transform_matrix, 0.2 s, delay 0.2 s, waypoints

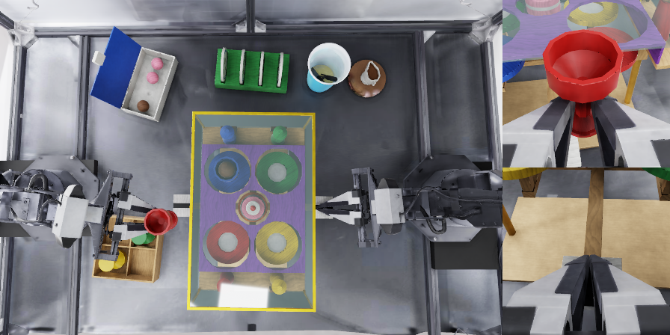R -21 -147 154, -6 91 -42, 100 6 -1, 0. L -41 158 236, -13 -94 -31, -99 14 1, 10. Camera -2 -7 865, 9 1 -100, 0 -100 -1
right matrix: -0.015 0.998 -0.060 -0.021 0.415 0.061 0.908 -0.147 0.910 -0.011 -0.415 0.154; gripper: 0.000
left matrix: -0.033 -0.990 -0.135 -0.041 -0.307 0.138 -0.942 0.158 0.951 0.010 -0.309 0.236; gripper: 0.010

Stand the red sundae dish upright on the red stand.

right matrix: -0.026 0.998 -0.058 -0.020 0.498 0.063 0.865 -0.156 0.867 -0.007 -0.499 0.072
left matrix: -0.053 -0.983 -0.174 -0.082 -0.340 0.181 -0.923 0.125 0.939 0.010 -0.344 0.163; gripper: 0.000
